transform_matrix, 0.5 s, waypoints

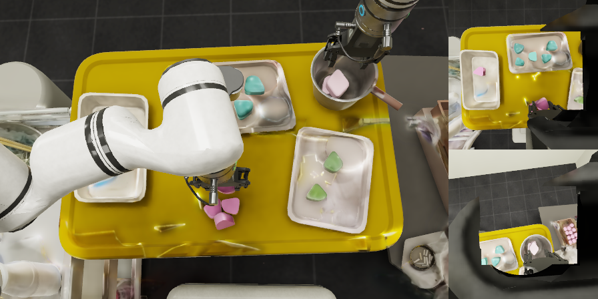R 478 -160 104, 10 1 -99, -8 -100 -2, 44. L 286 46 61, 0 0 -100, -1 -100 0, 41. Camera 164 4 700, 27 6 -96, 0 -100 -6
right matrix: 0.991 -0.085 0.100 0.478 -0.086 -0.996 0.012 -0.160 0.099 -0.021 -0.995 0.104; gripper: 0.044
left matrix: 1.000 -0.005 0.001 0.286 -0.005 -1.000 -0.004 0.046 0.001 0.004 -1.000 0.061; gripper: 0.041

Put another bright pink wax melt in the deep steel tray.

right matrix: 0.991 -0.085 0.100 0.478 -0.087 -0.996 0.013 -0.160 0.098 -0.021 -0.995 0.105
left matrix: 0.830 0.557 0.002 0.307 0.557 -0.830 -0.002 0.189 0.000 0.002 -1.000 0.061; gripper: 0.000
